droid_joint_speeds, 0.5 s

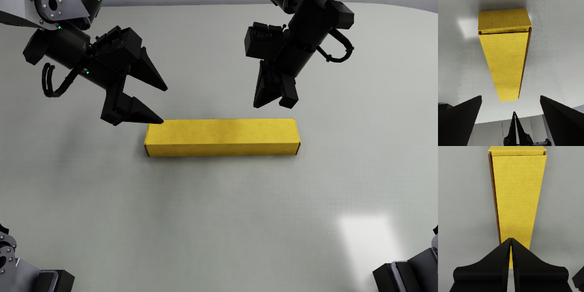R joints 27 105 74 -49 -19 -60, 301 -72 111, 0 37 -93, -100 1 0, 0. L joints -13 93 57 -37 37 74, 291 109 124, 8 -65 -75, 99 -1 12, 75. Camera -88 8 471, 62 -1 -78, -2 -100 0

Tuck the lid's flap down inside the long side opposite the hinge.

[-0.04, -0.04, 0.01, -0.06, -0.01, -0.04, 1.00, -0.01, -0.01, -0.01, 0.02, -0.01, -0.01, 0.14]
